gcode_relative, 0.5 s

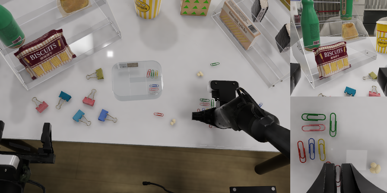R 263 -188 24, 21 0 -98, -1 -100 0, 4. L 180 289 178, 100 -1 -3, -1 -100 -6, 90. Camera 7 6 850, 36 1 -93, 4 -100 0

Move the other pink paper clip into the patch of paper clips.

T1 G91 G1 X0.0 Y-0.2 Z0.7 A0.0 B-0.1 C0.2 S18.8
